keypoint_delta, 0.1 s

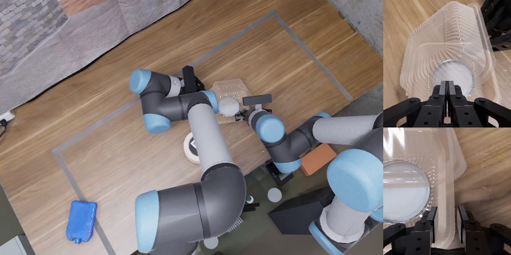R 209 1208 427, -6 87 50, 99 0 14, 21. L 59 1137 462, 76 65 10, 13 0 -99, 1. Camera 1252, 0 96 29, 100 0 0

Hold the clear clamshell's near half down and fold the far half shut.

R500497499487500497513499501 L499503497499499505501499496
